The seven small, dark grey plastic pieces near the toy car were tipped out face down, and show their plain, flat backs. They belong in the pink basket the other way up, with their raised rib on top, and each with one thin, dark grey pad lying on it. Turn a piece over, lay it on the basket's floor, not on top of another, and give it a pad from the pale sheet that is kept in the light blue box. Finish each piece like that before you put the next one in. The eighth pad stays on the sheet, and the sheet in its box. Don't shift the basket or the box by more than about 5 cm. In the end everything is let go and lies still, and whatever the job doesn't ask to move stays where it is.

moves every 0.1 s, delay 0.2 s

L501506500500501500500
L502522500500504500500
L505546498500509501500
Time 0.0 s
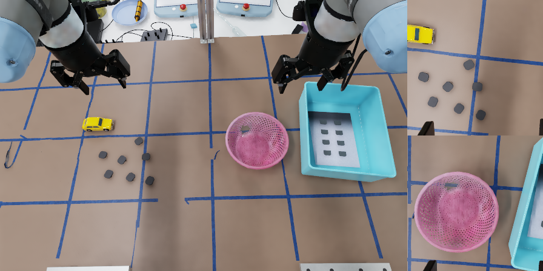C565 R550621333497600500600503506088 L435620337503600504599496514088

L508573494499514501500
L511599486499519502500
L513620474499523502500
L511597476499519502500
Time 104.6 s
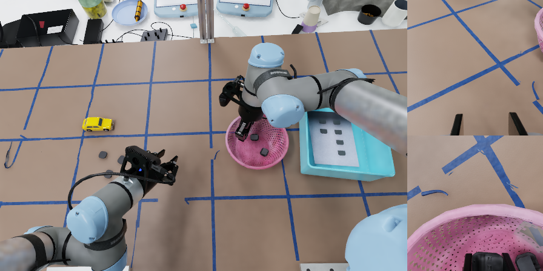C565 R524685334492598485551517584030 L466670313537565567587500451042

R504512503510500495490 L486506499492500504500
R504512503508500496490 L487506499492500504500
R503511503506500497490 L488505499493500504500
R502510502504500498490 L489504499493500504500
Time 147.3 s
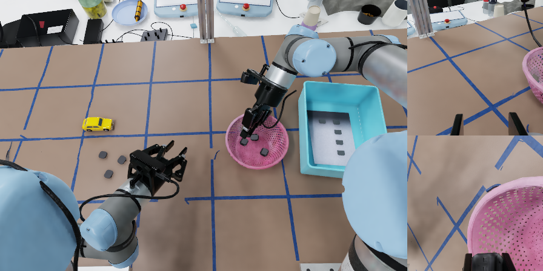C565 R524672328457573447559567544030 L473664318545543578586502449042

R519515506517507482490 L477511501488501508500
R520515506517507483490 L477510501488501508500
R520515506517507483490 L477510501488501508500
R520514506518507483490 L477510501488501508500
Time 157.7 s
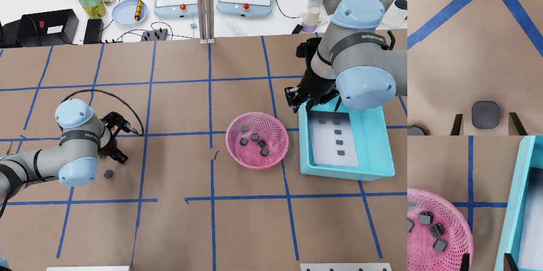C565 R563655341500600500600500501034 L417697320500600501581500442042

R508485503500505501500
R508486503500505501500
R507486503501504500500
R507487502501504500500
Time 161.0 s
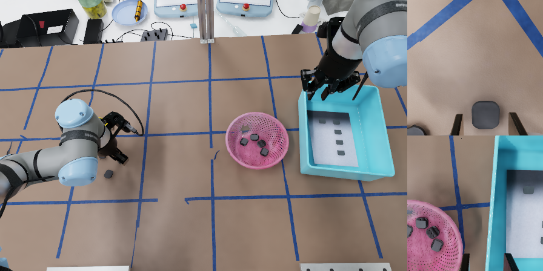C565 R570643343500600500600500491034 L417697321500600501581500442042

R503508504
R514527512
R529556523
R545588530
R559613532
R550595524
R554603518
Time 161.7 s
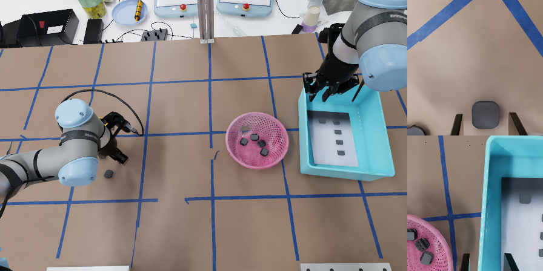C565 R576654348500600500600500491034 L417697321500600501581500442042

R554603510
R552601504
R544585500
R530560498
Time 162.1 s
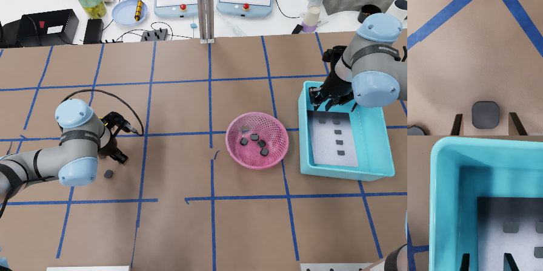C565 R589678354500600500600500491034 L417697321500600501581500442042

R518537497
R509520498
R504511498
R502506499
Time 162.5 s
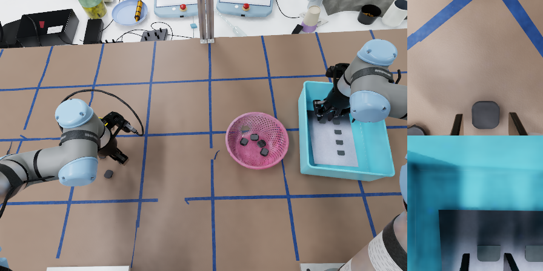C565 R598694354500600500600500491034 L417697321500600501581500442042

R501504499
R500503499
hold
hold
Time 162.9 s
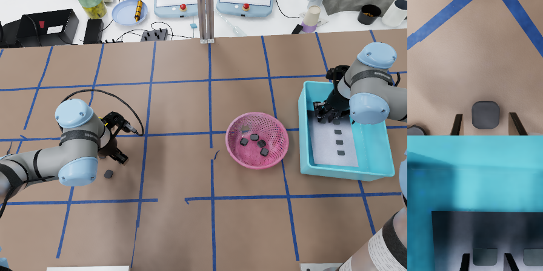C565 R599696353500600500600500491034 L417697321500600501581500442042

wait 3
L500501500
R499500500 L501501501
R499501500 L501502501
R499502500 L501503501
R499503500 L501504501
R499504500500501500500 L501504501
R500504500 L501504501
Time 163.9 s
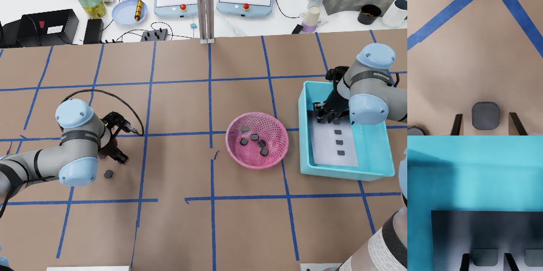C565 R599697353500600500600500491034 L417697321500600501581500442042

R500504499 L501504501
R500504500 L501504501
R500504500 L501504500
R500504500 L500504500
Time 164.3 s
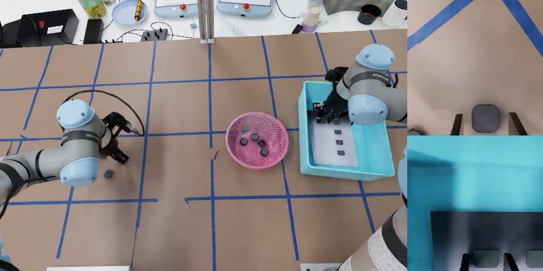C565 R598697353500600500600500490034 L417698321500600501581500442042

R500504500 L500504500
R500504501 L500504500
R500504501 L500504499
R500504502 L500505499
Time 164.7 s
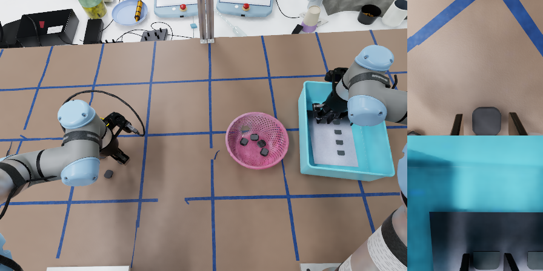C565 R598698353500600500599500490034 L417699321500600501581500442042

R500503502 L500505499
R500502502501500500483 L501504499499500500460
R500501502501500500483 L501503499499500500460
R500501501501500500483 L501502499499500500460
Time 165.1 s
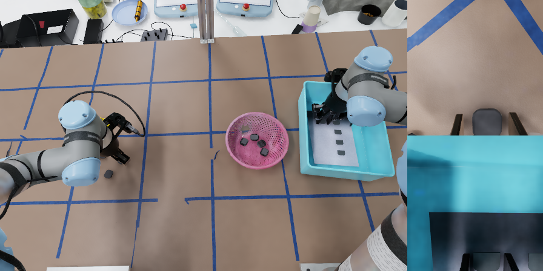C565 R598699353500600499599500490034 L417699321500600501581500442042

hold
R500502499499500500492 L500501500499500500471
R500501499499500500495 L500501500499500500475
R500501499499500500495 L500501500500500500475
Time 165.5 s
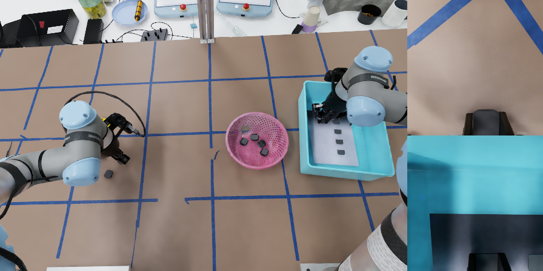C565 R599699354500600501599500490023 L417700321500600500581500442025

R500501499499500500495 L500501499500500500475
hold
hold
hold
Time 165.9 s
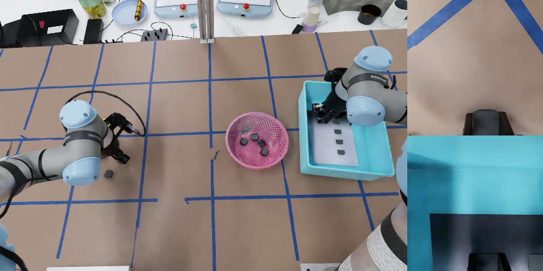C565 R599699354500600500599500490023 L417700321500600500581500442025

hold
R499495498 L500495499
R499490498 L501489499
R499484498 L503484499
R498479499 L505479500
R496476499 L507477501
R495476498 L509477500
R492476497 L511478500
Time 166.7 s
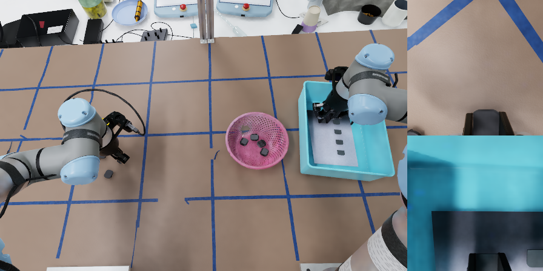C565 R598697353500600500599500490023 L418697321500600500581500442025

R491477497500499500490 L512478500501500499490
R489478496500497500490 L513479501503500499490
R488479495500496500490 L514479501504500498490
R486479495500495500490 L514479501505500497490
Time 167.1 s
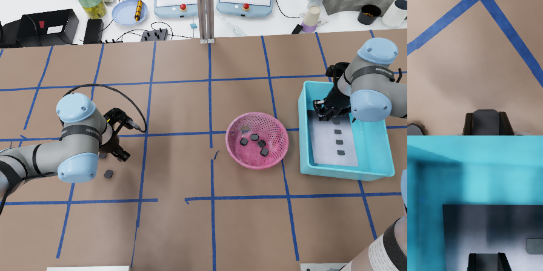C565 R596691353500600500600500490023 L420692321500600500581500442025

R486479495501494500490 L515479501506500496490
R486479494501493500490 L515480500508500495490
R486480494500493500490 L516480500509499494490
R485481493500492500490 L516480501510499494490
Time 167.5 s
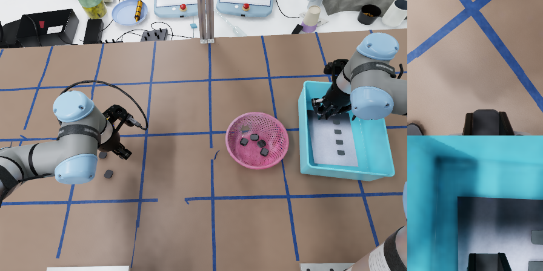C565 R593687352500600500600500494023 L424687321502600504581500442025

R485481493500492500490 L516480501511499493490
R485480494500492500490 L516481501512499493490
R485480494500492500490 L516481501512499493490
R485480494500492500490 L516481500513499493490
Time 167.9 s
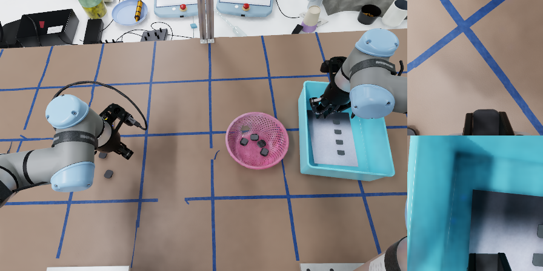C565 R590682350500600500600500500023 L428682321507599511582501442025

R485480494500492500490 L516480500513499492490
R485480494500492500490 L516480500513499492490
R486480494500493500490 L515480501512499492490
R486480494500493500490 L515480501512499492490
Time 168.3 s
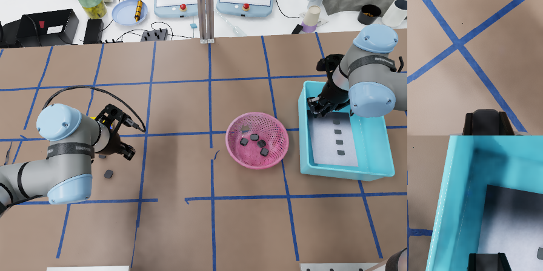C565 R586678349500600500600500507023 L432678322513597522582501443025

R486480495500493500490 L515480501512499493490
R486480495500492500490 L516480501512499493490
R486480494500492500490 L516480501513499493490
R485479494500492500490 L516480500513499492490
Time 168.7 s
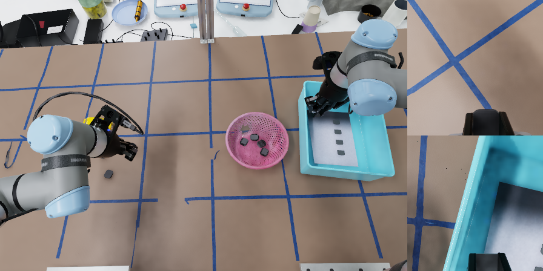C565 R583674347500600500599500513023 L435673322519593531583501444025

R486480494500492500490 L515480500513500492490
R486480494501492500490 L515480500512500492490
R486480494501493500490 L515480500512500492490
R486480494501493500490 L516480500512499493490
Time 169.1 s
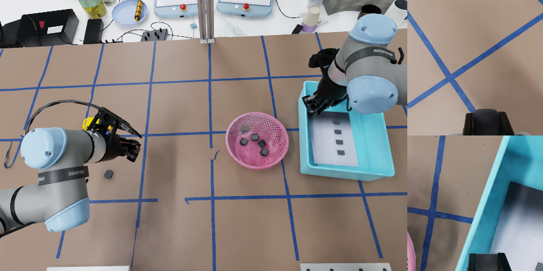C565 R579669346500600499598500519023 L439668322525588541583502445025

R485480494500493500490 L516480500512499493490
R485480494500492500490 L513485500510499494490
R485480494500492500490 L509490500507499496490
R485480494500492500490 L505494500504500498490
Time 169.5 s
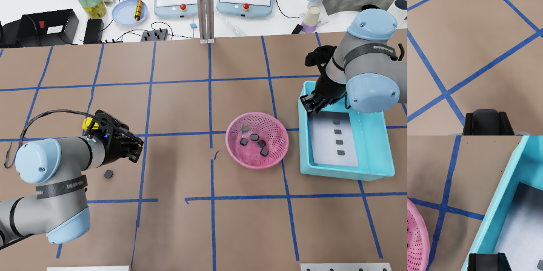C565 R576665345500600500597500525023 L443664322530582549584502445025

R486480494500492499490 L502497500
R486479494500492499490 L501498500
R485479494500492500490
R485479494500492500490
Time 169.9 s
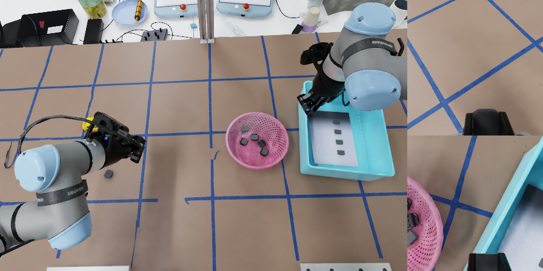C565 R572661343500600500595500531023 L444662322532579553584502446025

R486480495500493500490
R489484496500494500490
R490485496500495500490
R490486496500495500490
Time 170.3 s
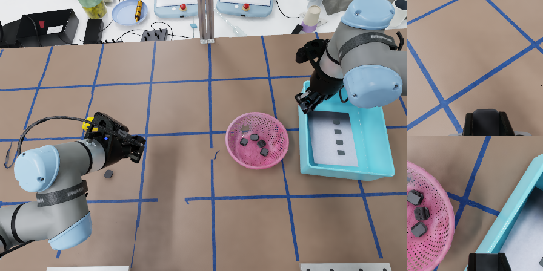C565 R569656342500600500593500537023 L445662322532579553584502446025

R491487496501495500490
R491487496501496500490
R492487496501496500490
R492488497500496500490
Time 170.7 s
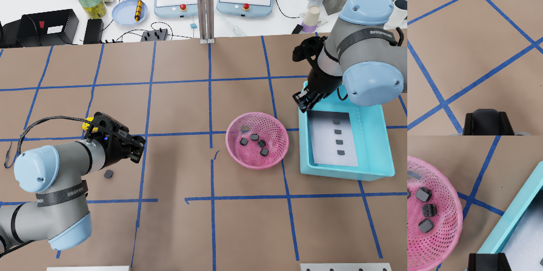C565 R566653341500600500591500541023 L445662322532579553584503445025

R493489497500497500490
R493490497
R494490497
R494491497500498500490
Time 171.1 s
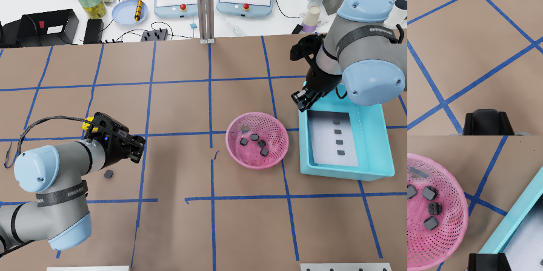C565 R564651340500600500590500544023 L445662322532579553584503445025

R495491498
R495492498
R496493498
R497494498
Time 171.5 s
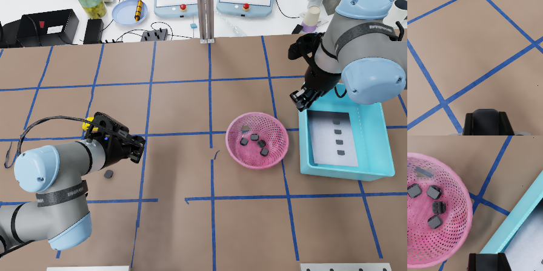C565 R563649340500600500589500545023 L445662322532579553584503446025

R497494498
R497494499
R497494499
R497494499
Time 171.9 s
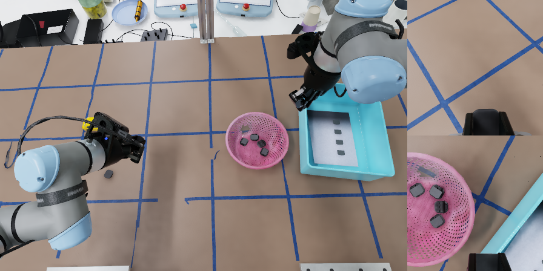C565 R562648339500600500589500546023 L445662322532579553584503446025

R497494499
R498495499
R498495499
R498495498
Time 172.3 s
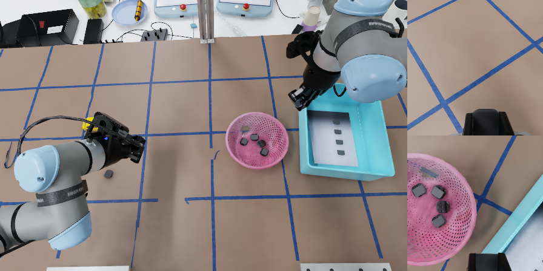C565 R561647339500600500589500546023 L445662322532579553584503446025

R498495498500499500490
R497495498
R497495499
R498495499
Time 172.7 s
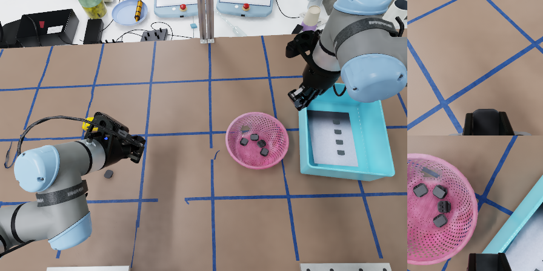C565 R561647339500600500589500546023 L445662322532579553584503446025

R498496499
R499496499
R499497499
R500497500
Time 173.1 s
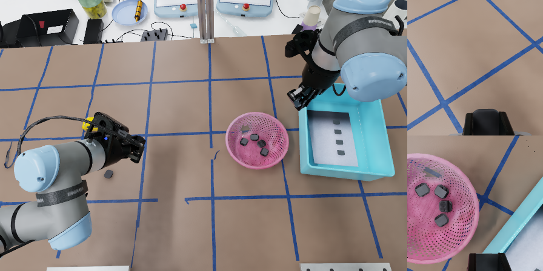C565 R560646339500600499589500546023 L445662322532579553584503446025

R500498500
hold
hold
hold
hold
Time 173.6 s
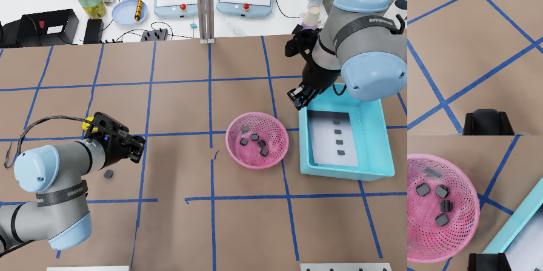C565 R560645339500600500589500546023 L445662322532579553584503446025

hold
R498507501
R491527502
R481554503
R470584500
R462607494
R457619486
R466595485
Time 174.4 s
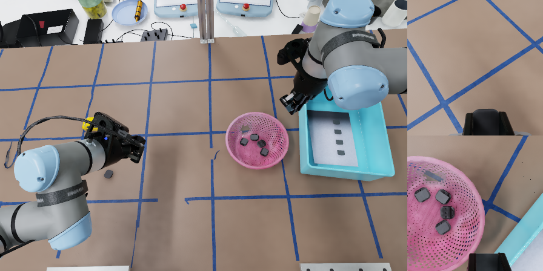C565 R556656340500600500589500547023 L445662322532579553584503446025

R467591479
R471580476
R476566477
R483547482
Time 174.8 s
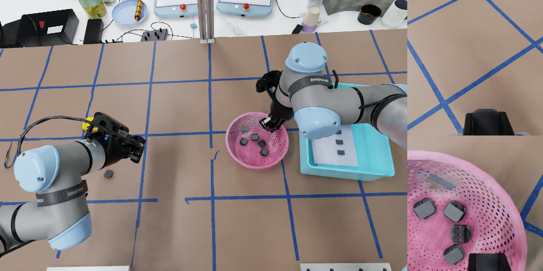C565 R547680337500600500589500547023 L445662322532579553584503446025

R490529488
R495516493
R497509496
R499505498
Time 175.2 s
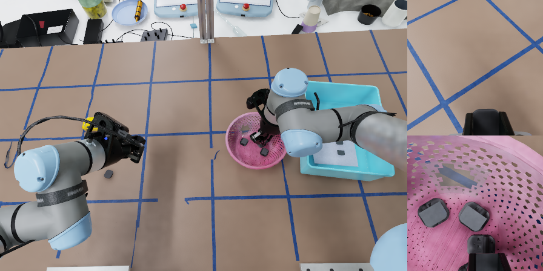C565 R543693333500600500589500547023 L445662322532579553584503446025

hold
hold
R501498501
R501497501
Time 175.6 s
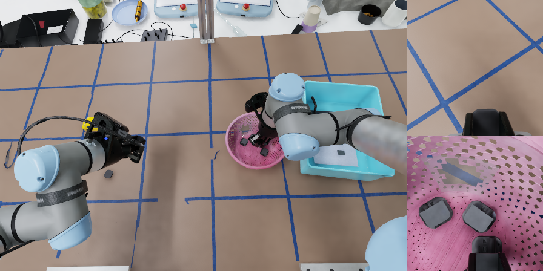C565 R542695332500600500589500546023 L445662322532579553584503446025

R501497501
R501497501
R501497502
R500498501
hold
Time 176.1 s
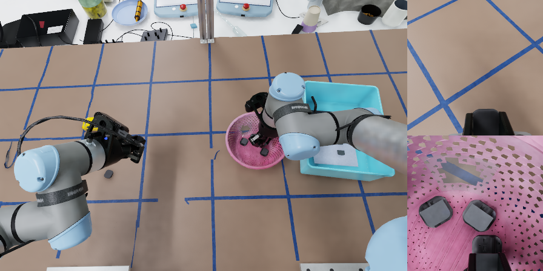C565 R542695331500600499589500546023 L445662322532579553584503446025

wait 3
R499501501 L504496499503500498490
R499502501 L509492499506499496490
R499502502 L514489499509499494490
R498503502 L517487499511499493490
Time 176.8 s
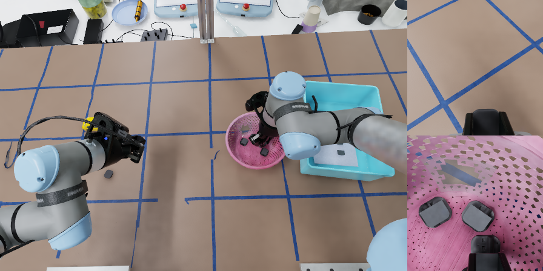C565 R542694332500600500589500546023 L445661322532578553584503446025

R498503502 L519487499511499493490
R498503502 L521488498512499492490
R498503502 L522489498512499492490
R499504502 L523490497512499492490
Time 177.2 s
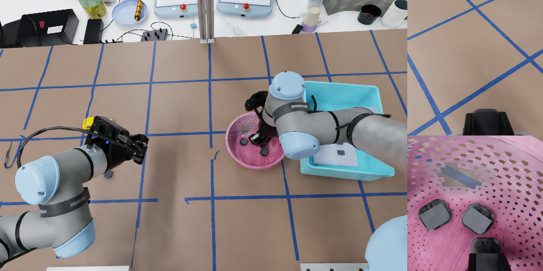C565 R542695332500600500589500546023 L448658322536572560584503447025

R499504502 L524492497512499492490
R499504502 L524493497512500493490
R499504501 L525494496512500493490
R499504501 L525496496512500493490
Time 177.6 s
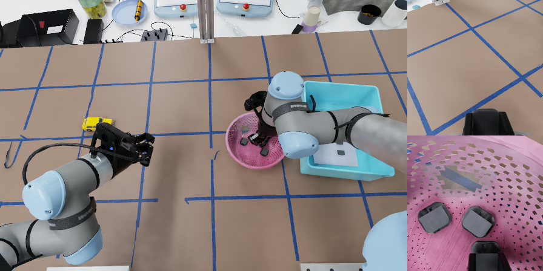C565 R542695333500600500589500546023 L454656322539563567585502448025

R499505500 L525497495512499492490
R500505500 L525498495512499492490
R500504500500499500514 L525498495512499492490
R500503499500499500508 L525499495512499492490
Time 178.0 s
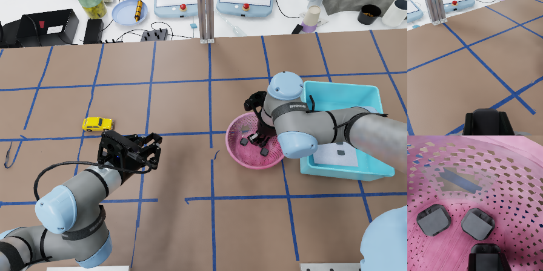C565 R541696333500600500589500546023 L459655321543553573585503448025

R500502499500499500508 L524499495512499492490
R500502499500500500508 L524499495512499492490
R500496499500500500506 L524499495512500492490
R499490499 L524499495512500492490
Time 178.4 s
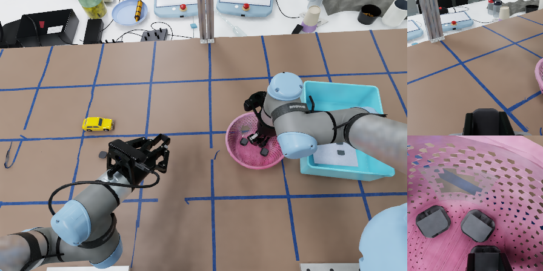C565 R541697333500600500588500547029 L465654320545542578586502449025

R499484499 L525499495512500492490
R499479499 L524499495512499493490
R497476500 L524499495512499493490
R495475499 L524499495512499493490
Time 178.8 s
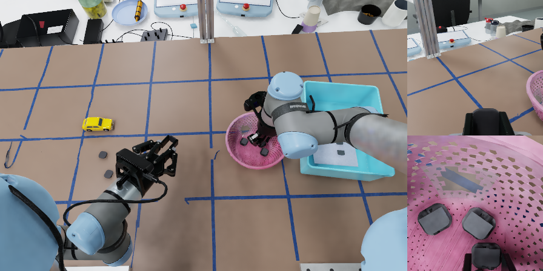C565 R541695333500600500588500547030 L471654319548531582586502450025

R492476498497499503500 L524499495512499492490
R489477498495498505500 L525499495512499492490
R486478497492497507500 L525499495511499492490
R485479497491496508500 L524499496511499493490
